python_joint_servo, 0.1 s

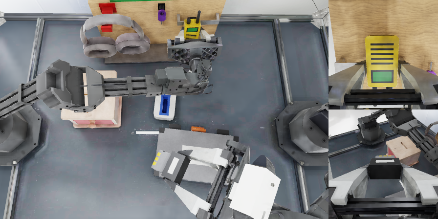R joints 40 -4 12 -72 66 90, -131 -36 348, 41 84 -35, 90 -44 0, 46. L joints 9 56 -44 78 83 78, 286 -96 151, 96 5 -28, -5 100 0, 46. Camera -163 -9 792, 30 -1 -96, 0 -100 1
right.servo_j([0.697, -0.067, 0.202, -1.253, 1.143, 1.573])
right.gripper.move(0.046)
left.servo_j([0.154, 0.980, -0.776, 1.361, 1.442, 1.363])
left.gripper.move(0.046)

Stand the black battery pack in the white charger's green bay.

right.gripper.move(0.030)
left.servo_j([0.155, 0.970, -0.761, 1.354, 1.434, 1.360])
left.gripper.move(0.060)
